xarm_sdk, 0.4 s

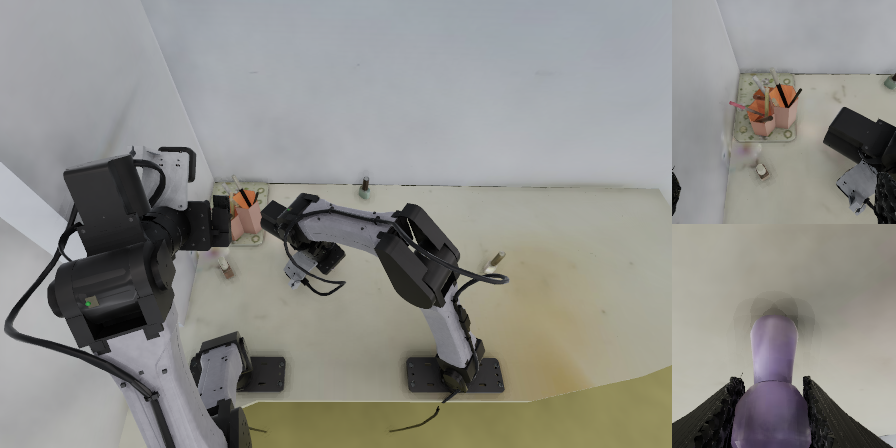R 260 34 48, 23 -31 -92, 75 66 -4, 31. L 169 244 394, 78 0 -63, -1 -100 -1, 94. Camera -141 44 856, 52 -2 -85, 0 -100 3
right.set_servo_cartesian([260.2, 34.3, 47.9, -177.8, 22.3, 132.0])
right.set_gripper_position(279)
left.set_servo_cartesian([168.7, 244.1, 394.3, -179.0, -50.9, -1.3])
left.set_gripper_position(850)

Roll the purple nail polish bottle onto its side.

right.set_servo_cartesian([258.4, 30.9, 64.1, -182.5, 0.5, 126.0])
right.set_gripper_position(0)
left.set_servo_cartesian([168.6, 244.0, 394.1, -179.0, -50.9, -1.3])
